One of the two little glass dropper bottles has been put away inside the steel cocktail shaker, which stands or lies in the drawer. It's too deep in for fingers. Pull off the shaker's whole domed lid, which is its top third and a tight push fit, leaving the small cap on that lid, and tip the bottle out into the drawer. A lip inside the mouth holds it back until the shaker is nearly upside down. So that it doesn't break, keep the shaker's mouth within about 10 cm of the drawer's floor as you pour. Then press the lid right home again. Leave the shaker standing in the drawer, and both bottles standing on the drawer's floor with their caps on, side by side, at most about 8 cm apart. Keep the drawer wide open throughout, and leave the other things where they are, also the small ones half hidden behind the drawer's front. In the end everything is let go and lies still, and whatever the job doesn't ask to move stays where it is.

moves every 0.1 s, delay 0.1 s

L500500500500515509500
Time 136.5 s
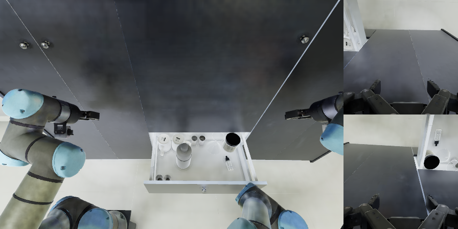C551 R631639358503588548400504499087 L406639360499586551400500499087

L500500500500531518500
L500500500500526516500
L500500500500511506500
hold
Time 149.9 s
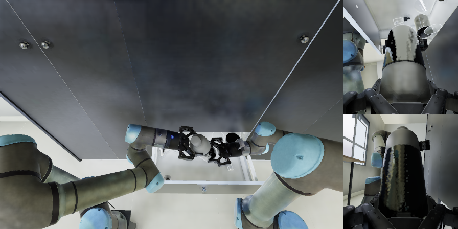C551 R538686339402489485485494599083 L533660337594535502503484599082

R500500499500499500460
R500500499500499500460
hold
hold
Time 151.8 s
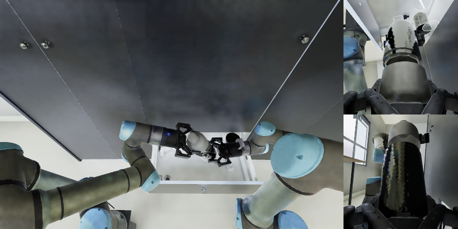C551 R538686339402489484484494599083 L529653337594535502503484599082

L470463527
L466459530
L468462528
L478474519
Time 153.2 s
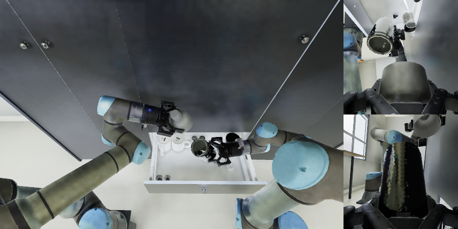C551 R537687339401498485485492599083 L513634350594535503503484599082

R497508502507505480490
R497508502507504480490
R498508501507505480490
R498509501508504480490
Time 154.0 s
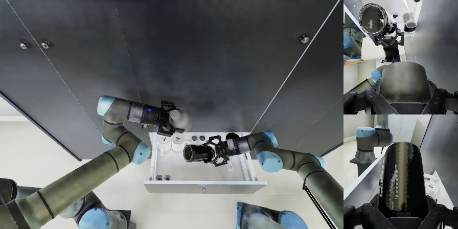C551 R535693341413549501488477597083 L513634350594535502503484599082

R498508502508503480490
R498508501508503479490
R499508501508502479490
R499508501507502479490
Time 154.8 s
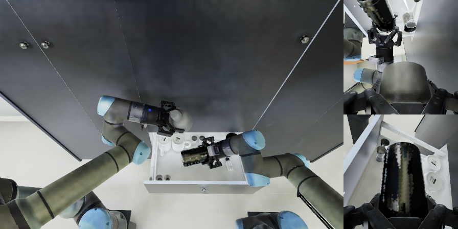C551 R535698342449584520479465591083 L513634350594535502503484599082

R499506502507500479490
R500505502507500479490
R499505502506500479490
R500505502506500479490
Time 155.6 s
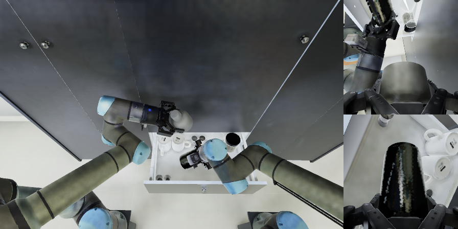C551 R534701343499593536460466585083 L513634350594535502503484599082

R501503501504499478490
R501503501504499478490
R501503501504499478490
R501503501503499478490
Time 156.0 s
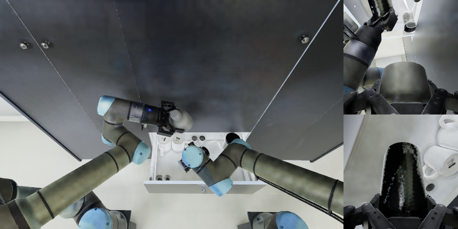C551 R535702343524588542450474583083 L513634350594535502503484599082

R501502501503499478490
R501501501503500478490
R501501500503500478490
R500500500502500478490
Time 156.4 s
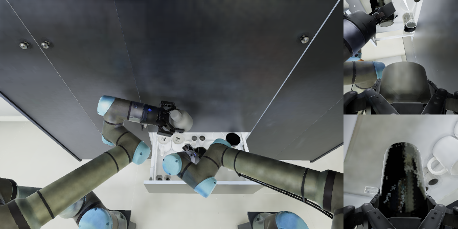C551 R535703343546575546444484581083 L513634350594535502503484599082

R501500500502499479490
R501500501502499481490
R501500501501500489490
R500500501500500495490
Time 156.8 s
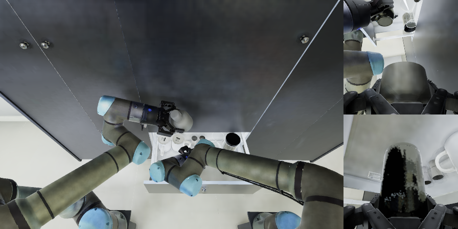C551 R535703343563560549441496581083 L513634350594535502503484599082

hold
hold
hold
hold
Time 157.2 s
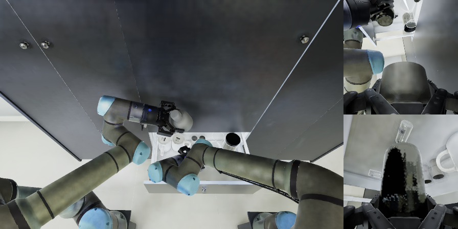C551 R535702344564559549441497581083 L513634350594535502503484599082

R509494501
R518488502
R529480503
R531477503
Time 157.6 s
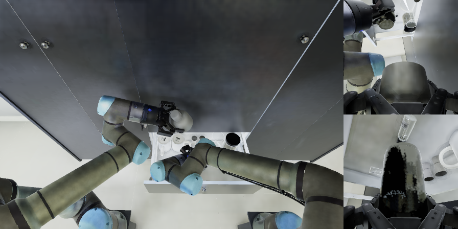C551 R539700344565558549441498581083 L513634350594535502503484599082

R525481502
R516488502
R507496501
R503498501
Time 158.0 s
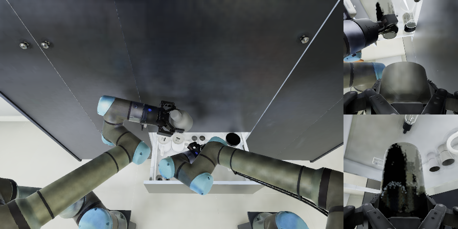C551 R547694345565559549441498581083 L513634350594535502503484599082

hold
hold
R500499499500500507490 L502501498
R499499499500500513490 L505502496
R498499498500499520490 L506503494
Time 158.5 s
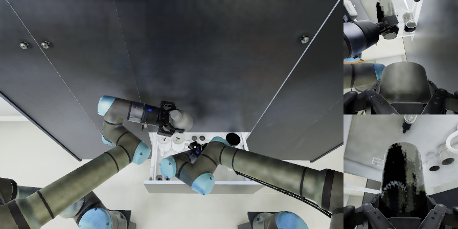C551 R547694345562562549441495581083 L514634350594535502504484599082

R497500498500498521490 L506503493
R498499498499498522490 L506502493
R498499498499498522490 L506502494
R498499499499499522490 L505502494
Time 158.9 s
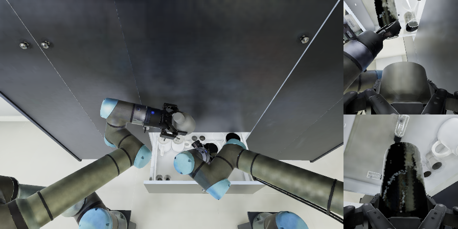C551 R546693344542576549443481580083 L516635347594535502504484599082

R497499498499499523490 L505503494
R497498498499499522490 L505503493
R497498498498498522490 L505504494
R497498498498498522490 L505504494499500500490
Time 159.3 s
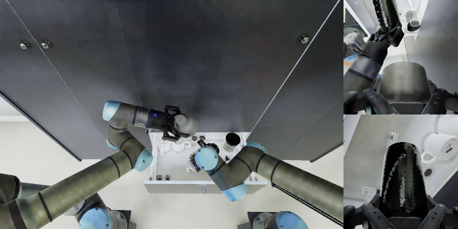C551 R545693344518586547449467579083 L518636345594535502504484599082

R497498498497498522490 L505504495
R497498498497499522490 L506504494
R497498498496498522490 L506505495
R497498498496498522490 L505506495
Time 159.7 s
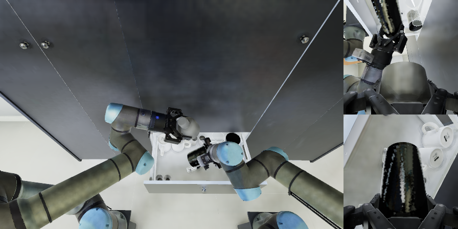C551 R544692343492590543458458580083 L521638343594535502504485599082

R497498498496498522490 L504506495
R497498498495498521490 L505506495
R497498498494498521490 L505506495
R497498497493498521490 L505507495
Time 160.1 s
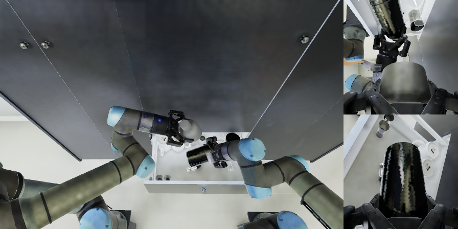C551 R543692342466587536468453582083 L523640342594535502504485599082

R497498497493498521490 L504507495
R497497497493497521490 L504507496
R497497498493497521490 L504507496
R497497498492497521490 L504508496
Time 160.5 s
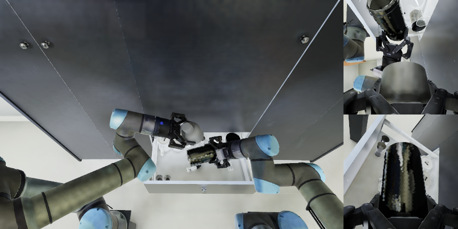C551 R542691341443578526478454586083 L524642340594535502504485599082

R497498498491497520490 L504508496
R498498497491496520490 L504508496
R498497497491496520490 L504508496
R498496498491496520490 L504508496
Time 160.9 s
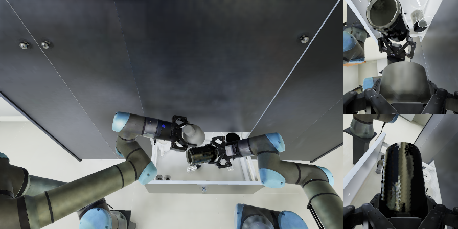C551 R541690340424563515485461591083 L526644338594535502504485599082

R497496499490496519490 L503508497
R498497499489495519490 L503508496
R498496498489495519490 L503508496
R498496498489495519490 L504508496
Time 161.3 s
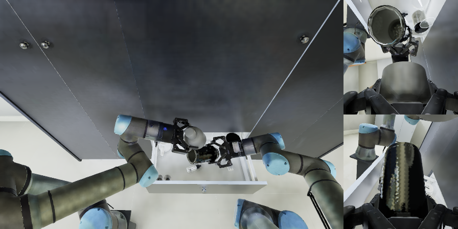C551 R540689339410544502488471595083 L527647337594535502504485599082

R498496498489495518490 L504508497
R499497499489494518490 L504508497
R499497499489494518490 L503508496
R499497499488494518490 L503508496
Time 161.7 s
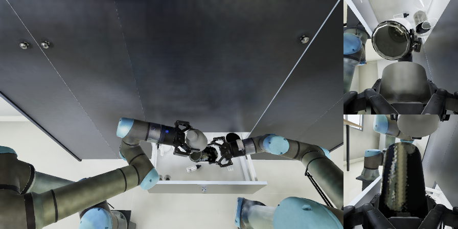C551 R539688337403521490486482597083 L529650336594535502504485599082

R498497498488494517490 L503508496
R498497498488494517490 L504508497
R498497498489494517490 L504508497499500500490
R499498499493496512490 L502506498
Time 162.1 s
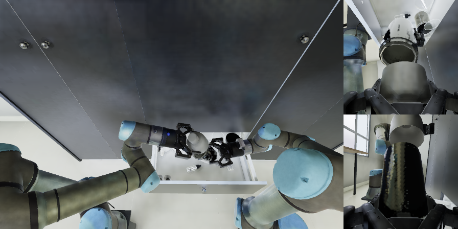C551 R539687337402498481481494598083 L530652335594535502504485599082

R500499499496498506490 L501504498
R495489498 L497496498
R490479498 L494489498
R488475498 L492486499
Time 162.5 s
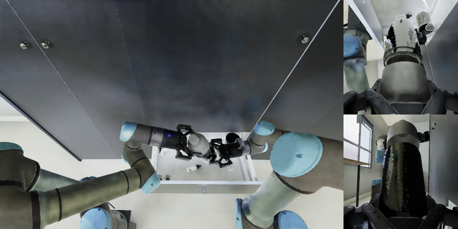C551 R538684336403489479479498598083 L530653334594535502504486599082

R490479498 L494486499
R494488499 L496492499
R497495499 L498495500
hold
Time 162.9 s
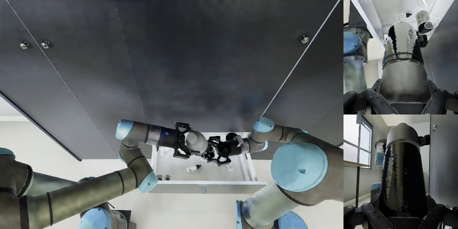C551 R534678335403489478479498598083 L528649333594535502504486599082

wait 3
L500501499
L500502498
L501504499
L502506500
L503507501
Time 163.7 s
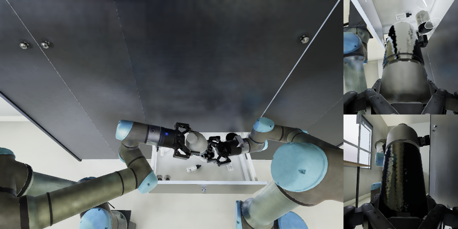C551 R534678335403489479479498598083 L529649333594535502504485599082

L503508500
L503506500
L502506501
L502505501
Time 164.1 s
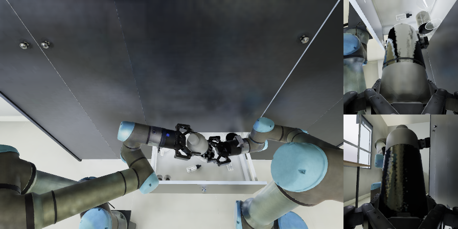C551 R534678335403489479479498598083 L530652333594535502504485599082

L501504501
L502505500
L502505500
L502506501
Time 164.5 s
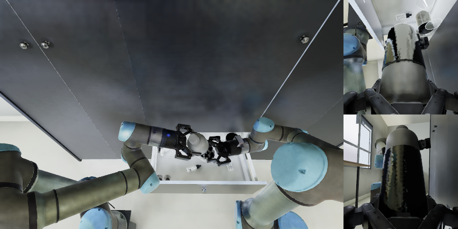C551 R534678335403489479479498598083 L530652333594535502504485599082

L501507501
L501507501
L501507500
L500500500500500500490
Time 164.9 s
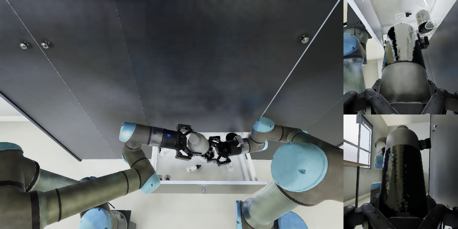C551 R534678335403489479479498598083 L531652334594534502504485599082

hold
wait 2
R500500500500499500514
hold
hold
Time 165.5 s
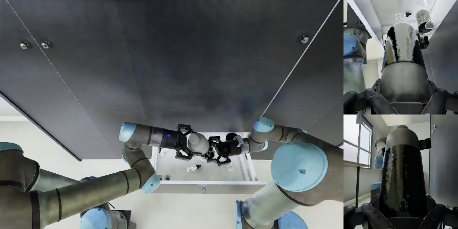C551 R534678335403489478478498598083 L531652334594534502504485599082

hold
hold
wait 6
R512492502
R523484505
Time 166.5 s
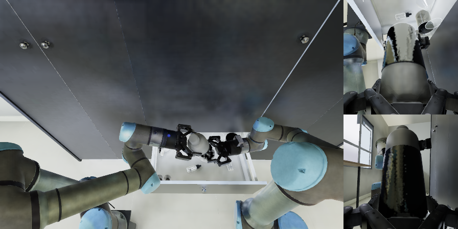C551 R535678335403489478478498597087 L531653334594534502504485599082

R536474507
R540472507
R530479505
R517488503
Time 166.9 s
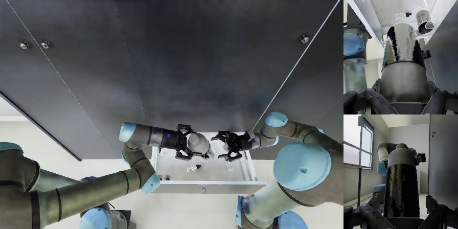C551 R547669338403489478478498597087 L531653334594534502504485599082

R504496501
R502498500
hold
hold
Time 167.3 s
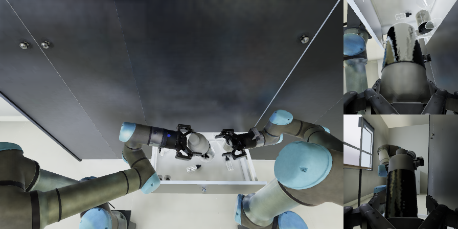C551 R549667339403489478478498598087 L531653334594534502504485599082

R499505498500500498494 L497505501500500501490
R498511498501500495494 L494509502499500502490
R497516497502500493494 L492512503499500504490
R496516497502500493500 L492512503499501504490
R496516497501499493500 L491512503499501504490
